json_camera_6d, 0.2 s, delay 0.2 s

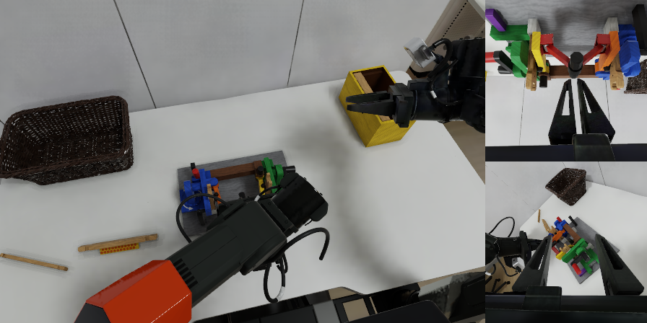R 198 -104 527, -95 -6 30, 29 -43 85, 49. L 4 77 586, -13 -16 98, -98 17 -10, 6. Camera 671, 0 -51 -86
{"right": {"position": [0.198, -0.104, 0.527], "rotation": [-0.078, -0.899, -0.430, 0.291, -0.433, 0.853], "gripper": 0.049}, "left": {"position": [0.004, 0.077, 0.586], "rotation": [0.153, 0.971, 0.181, -0.979, 0.174, -0.104], "gripper": 0.006}}

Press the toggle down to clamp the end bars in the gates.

{"right": {"position": [0.198, -0.104, 0.527], "rotation": [-0.078, -0.898, -0.432, 0.291, -0.435, 0.852], "gripper": 0.050}, "left": {"position": [0.002, 0.083, 0.597], "rotation": [0.151, 0.972, 0.177, -0.979, 0.172, -0.109], "gripper": 0.005}}
